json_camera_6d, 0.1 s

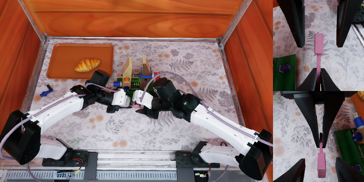R 11 67 831, -70 13 70, 19 -92 36, 43. L -31 67 857, 83 33 45, -18 92 -34, 4. Camera 957, 3 -48 -88
{"right": {"position": [0.011, 0.067, 0.831], "rotation": [-0.686, -0.381, -0.620, 0.186, -0.916, 0.356], "gripper": 0.043}, "left": {"position": [-0.031, 0.067, 0.857], "rotation": [0.529, -0.198, -0.825, -0.182, 0.923, -0.338], "gripper": 0.004}}

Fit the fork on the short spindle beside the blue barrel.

{"right": {"position": [0.011, 0.067, 0.831], "rotation": [-0.685, -0.381, -0.621, 0.187, -0.916, 0.355], "gripper": 0.000}, "left": {"position": [-0.031, 0.067, 0.857], "rotation": [0.528, -0.198, -0.826, -0.182, 0.923, -0.338], "gripper": 0.000}}
